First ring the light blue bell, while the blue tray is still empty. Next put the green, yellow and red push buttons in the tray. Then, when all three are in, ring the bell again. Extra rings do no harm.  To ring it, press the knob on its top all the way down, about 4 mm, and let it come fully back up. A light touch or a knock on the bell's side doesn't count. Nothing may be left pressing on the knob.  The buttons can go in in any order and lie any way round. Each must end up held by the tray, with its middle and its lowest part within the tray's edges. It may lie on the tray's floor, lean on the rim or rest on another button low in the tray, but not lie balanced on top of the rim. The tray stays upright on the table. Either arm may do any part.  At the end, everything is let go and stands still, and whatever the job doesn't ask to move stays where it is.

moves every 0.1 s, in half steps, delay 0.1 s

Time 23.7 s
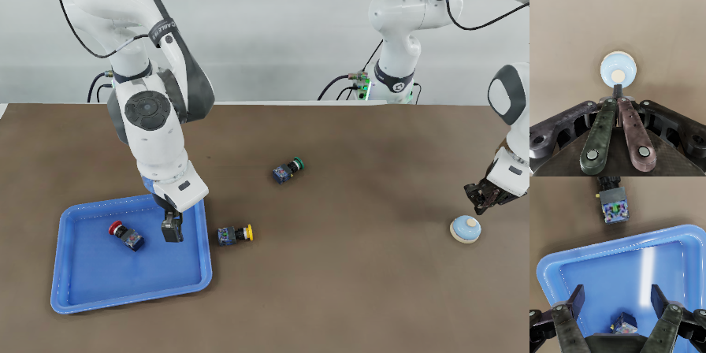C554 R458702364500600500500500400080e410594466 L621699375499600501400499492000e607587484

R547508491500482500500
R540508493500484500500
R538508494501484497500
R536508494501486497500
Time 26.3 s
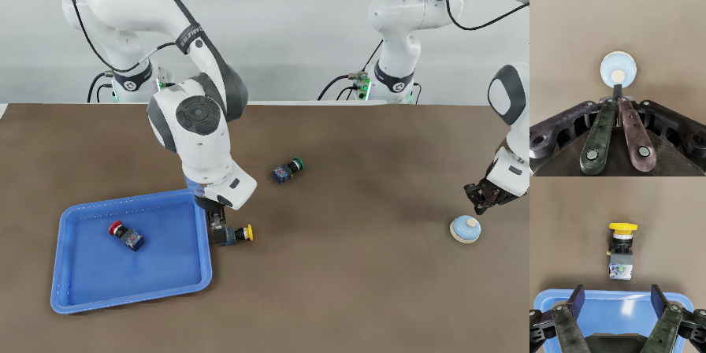C554 R477705365500600501522501403080e415599460 L621699375499600501400499492000e607587484

R528548503498506501500
R523550499496506499500
R518544496496506499500
R513538496496506499500
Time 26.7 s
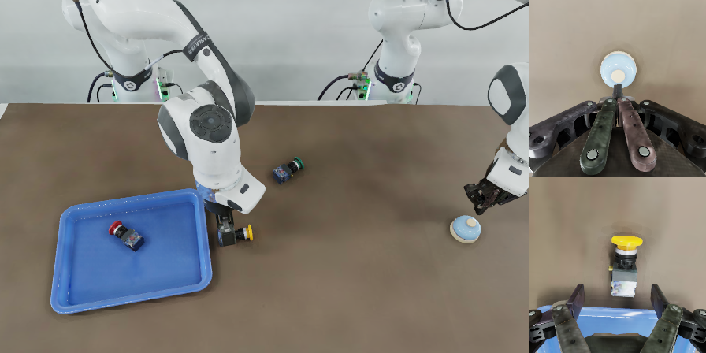C554 R480711366500600502523502403080e417601458 L621699375499600501400499492000e607587484

R510530497496506499500
R508526498496506499500
R508522498496506499500
R506520498496506499500
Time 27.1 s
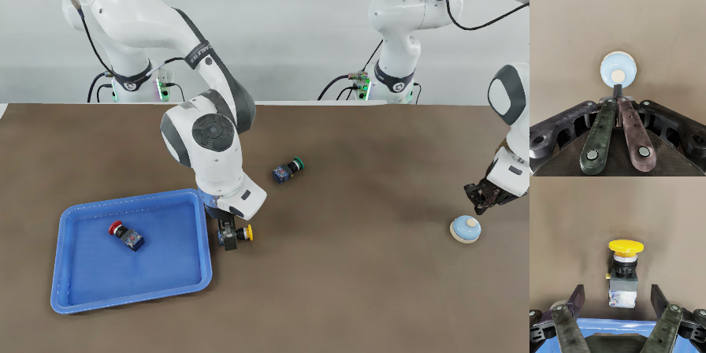C554 R481715366500600503522503403080e417603456 L621699375499600501400499492000e607587484

R506520498496506499500
R506518498494506500500
R504518499494504500500
R504516499494504502500
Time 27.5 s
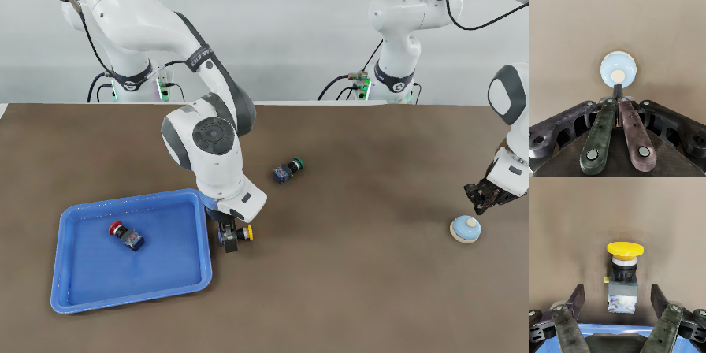C554 R481717366500600502522502403080e418604455 L621699375499600501400499492000e607587484

R503514501496506501500
R503510501496506501460
R504508501496506499460
R504508501496506499460
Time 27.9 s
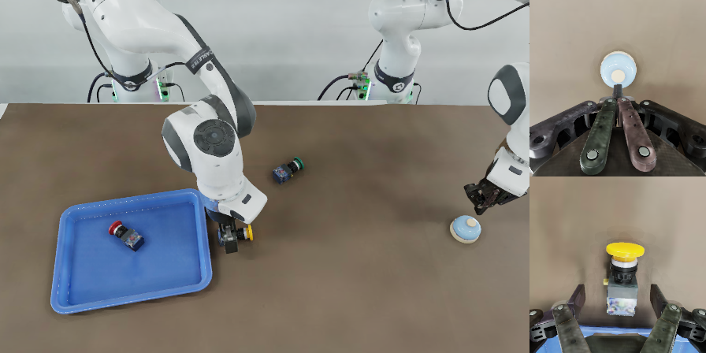C554 R481718366500600502522502403070e418604455 L621699375499600501400499492000e607587484

R504506501496506499460
R503506501496504501460
R499506503498502501463
R499504503498502501467
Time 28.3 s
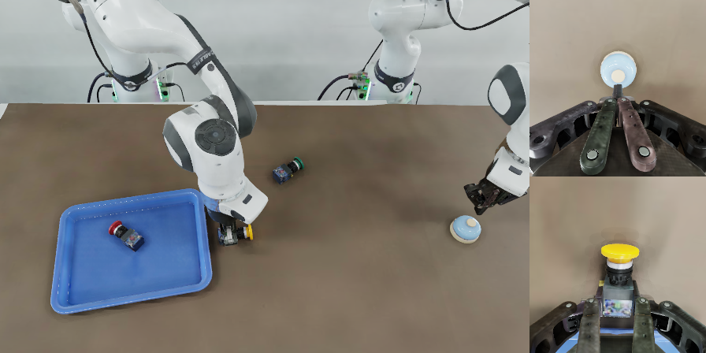C554 R482718365500600501521501402033e418604455 L621699375499600501400499492000e607587484

R499504504498502501467
R499504504498502501467
R499504503
R499504503
R499504503
R499504503
R499504503
R499504504
R499504503
R499504503
R499504503
R499504503
R499504503
R499504503
R499476503
R499446503
R478408505498490501490
R457372510500478500490
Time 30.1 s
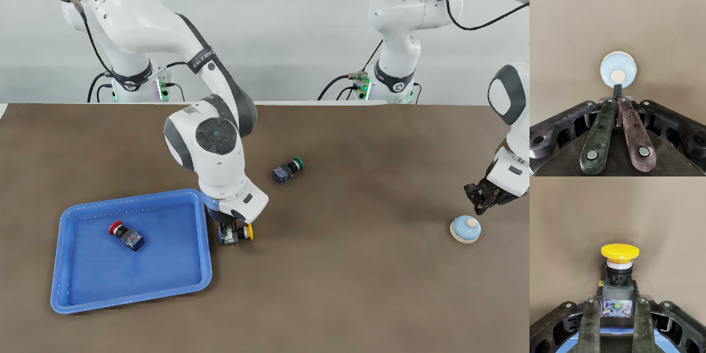C554 R482717365500600500520500402033e418603456 L621699375499600501400499492000e607587484

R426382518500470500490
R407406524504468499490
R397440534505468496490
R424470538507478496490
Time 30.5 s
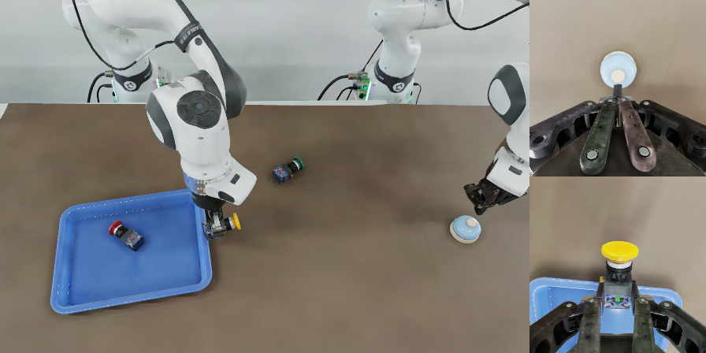C554 R473702363498600497533498406028e414598462 L621699375499600501400499492000e607587484

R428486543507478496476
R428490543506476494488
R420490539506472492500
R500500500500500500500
